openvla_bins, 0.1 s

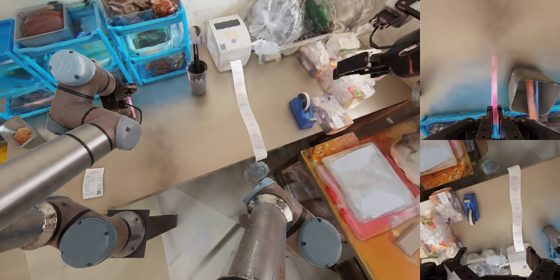R 341 -158 414, -3 -11 99, -100 3 -2, 87. L -331 -184 687, -7 -8 99, -98 19 -6, 8. Camera 746, 0 -38 -93

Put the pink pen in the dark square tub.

128 128 128 128 128 128 255 117 120 127 134 129 130 1
